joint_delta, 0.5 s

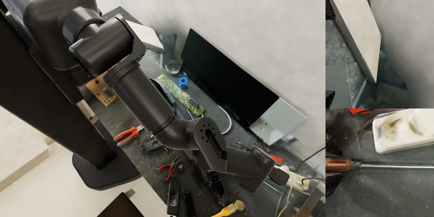R joints -11 -60 15 -36 -125 45 -32, 279 -674 26, 16 -5 -99, -96 -23 -15, 27. L joints 57 12 4 -142 6 26 -1, 266 231 162, 80 -10 -59, -15 -99 -3, 105. Camera -115 -567 957, 30 35 -89, 75 -66 0

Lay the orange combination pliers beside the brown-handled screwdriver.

R502501499498499499497513
